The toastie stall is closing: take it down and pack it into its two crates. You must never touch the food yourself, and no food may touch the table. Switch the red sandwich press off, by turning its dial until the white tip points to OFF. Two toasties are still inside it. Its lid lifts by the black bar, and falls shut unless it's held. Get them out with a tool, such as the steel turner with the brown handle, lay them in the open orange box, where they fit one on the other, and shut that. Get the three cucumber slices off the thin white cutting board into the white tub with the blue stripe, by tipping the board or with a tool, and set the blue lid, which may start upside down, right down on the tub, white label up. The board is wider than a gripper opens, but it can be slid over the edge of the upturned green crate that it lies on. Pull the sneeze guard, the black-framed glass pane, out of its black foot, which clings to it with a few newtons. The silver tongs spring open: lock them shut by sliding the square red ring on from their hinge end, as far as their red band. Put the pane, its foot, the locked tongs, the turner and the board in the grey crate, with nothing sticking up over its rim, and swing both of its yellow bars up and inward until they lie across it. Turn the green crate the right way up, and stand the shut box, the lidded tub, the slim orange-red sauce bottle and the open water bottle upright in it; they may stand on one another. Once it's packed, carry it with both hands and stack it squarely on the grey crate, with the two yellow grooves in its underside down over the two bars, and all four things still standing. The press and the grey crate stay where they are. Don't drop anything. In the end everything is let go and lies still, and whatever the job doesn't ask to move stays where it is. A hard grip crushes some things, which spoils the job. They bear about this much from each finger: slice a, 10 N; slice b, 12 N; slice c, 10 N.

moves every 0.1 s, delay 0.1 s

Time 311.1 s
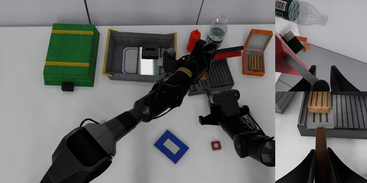C564 R561713344480564574597501525014 L558682371563521575494405531017

R498502508
R498501506
R498501506
R498501506
R498501507
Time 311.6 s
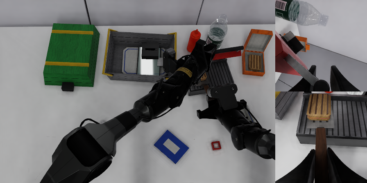C564 R560713348480564574597501525014 L558682371563521575494405531017

R498501507
R498501505
R499501502
hold
hold
